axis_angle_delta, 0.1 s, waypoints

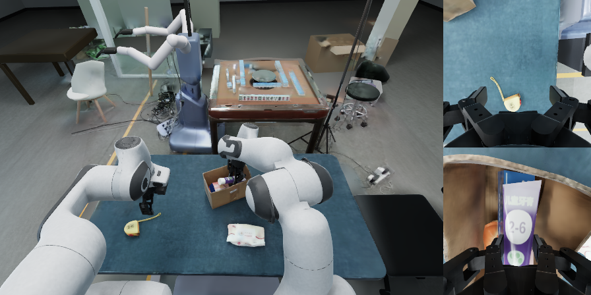R 585 -57 132, -17 23 -96, -85 -52 3, 37. L 330 255 324, 0 3 -100, -100 2 0, 85. Camera -108 -36 1072, 70 3 -71, 2 -100 -3

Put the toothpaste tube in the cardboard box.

right position: 0.7 0.4 -0.7; rotation: 0.98 -0.18 0.11 1.9; gripper: 0.0
